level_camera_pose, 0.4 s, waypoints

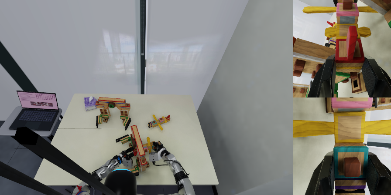R 74 921 417, -51 46 73, -15 -88 45, 31. L -60 925 383, 76 19 62, 14 88 -45, 31. Camera 1000, 2 73 68, 100 -2 0
R518730354449546573485412545031 L485731346576519562514588455031

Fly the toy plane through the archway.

R518730355449546572485412546000 L485731346577519561514588456045
